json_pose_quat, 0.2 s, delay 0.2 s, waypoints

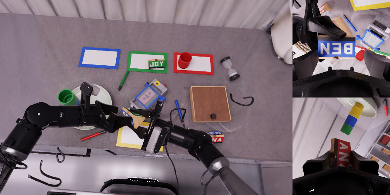R 301 24 183, 34 94 -8, -84 26 -47, 41. L 301 58 204, 22 -81 -55, 51 58 -64, 85. Camera 152 -26 762, 35 1 -94, 5 -100 1
{"right": {"position": [0.301, 0.024, 0.183], "rotation": [0.633, -0.556, 0.480, 0.241], "gripper": 0.041}, "left": {"position": [0.301, 0.058, 0.204], "rotation": [0.222, 0.186, 0.860, -0.420], "gripper": 0.085}}

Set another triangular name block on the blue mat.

{"right": {"position": [0.301, 0.024, 0.179], "rotation": [0.631, -0.555, 0.485, 0.243], "gripper": 0.000}, "left": {"position": [0.303, 0.064, 0.207], "rotation": [0.228, 0.185, 0.859, -0.420], "gripper": 0.086}}
